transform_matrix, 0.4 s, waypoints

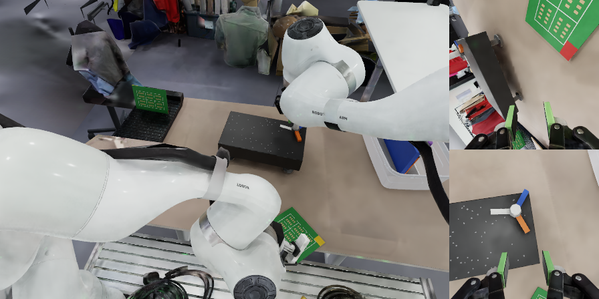R 539 -80 210, 28 -16 -95, -22 -97 10, 50. L 285 13 100, 79 1 -61, -60 20 -77, 39. Camera -113 37 798, 64 11 -76, 17 -99 0
right matrix: 0.935 -0.219 0.279 0.539 -0.180 -0.971 -0.159 -0.080 0.306 0.098 -0.947 0.210; gripper: 0.050
left matrix: -0.119 -0.602 0.789 0.285 -0.979 0.203 0.008 0.013 -0.165 -0.772 -0.614 0.100; gripper: 0.039

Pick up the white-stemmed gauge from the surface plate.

right matrix: 0.715 -0.653 0.249 0.589 -0.612 -0.757 -0.227 -0.070 0.337 0.010 -0.942 0.225
left matrix: -0.207 -0.572 0.794 0.201 -0.977 0.166 -0.135 -0.066 -0.054 -0.804 -0.593 0.081; gripper: 0.040
